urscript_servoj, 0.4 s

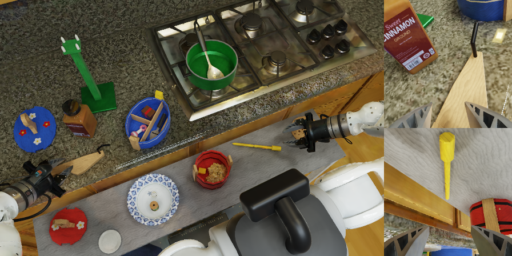R joints 100 -31 -156 -112 -112 31 -37, 271 -316 12, 41 65 -64, -84 54 0, 39. L joints -55 -18 90 -68 -71 -27 -55, 485 422 66, 53 -58 -62, -84 -46 -29, 32. Camera 1 194 977, 42 -20 -89, -43 -90 0
servoj([1.7529, -0.5400, -2.7195, -1.9606, -1.9622, 0.5438, -0.6485]) # right
rq_move(136) # right
servoj([-0.9562, -0.3206, 1.5692, -1.1899, -1.2358, -0.4792, -0.9574]) # left
rq_move(156) # left

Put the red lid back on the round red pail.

rq_move(133) # right
servoj([-1.1246, -0.5016, 1.7482, -1.2739, -0.9003, -0.5128, -0.9679]) # left
rq_move(157) # left
